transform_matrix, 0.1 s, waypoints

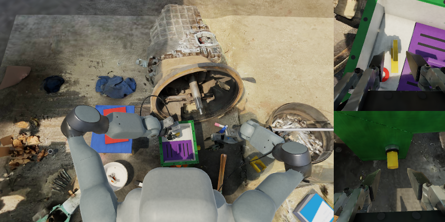R 399 -187 103, -6 67 -74, 100 9 0, 47. L 445 -11 171, 18 -40 -90, -92 -38 -1, 37. Camera 7 17 1583, 38 1 -93, 2 -100 -1
right matrix: -0.069 0.996 -0.064 0.399 0.739 0.094 0.667 -0.187 0.670 -0.001 -0.742 0.103; gripper: 0.047
left matrix: 0.341 -0.923 0.176 0.445 -0.830 -0.384 -0.404 -0.011 0.441 -0.009 -0.898 0.171; gripper: 0.037

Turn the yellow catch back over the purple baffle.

right matrix: -0.067 0.996 -0.064 0.399 0.739 0.093 0.667 -0.187 0.671 -0.003 -0.742 0.102
left matrix: 0.346 -0.920 0.182 0.444 -0.830 -0.391 -0.398 -0.013 0.438 -0.013 -0.899 0.163
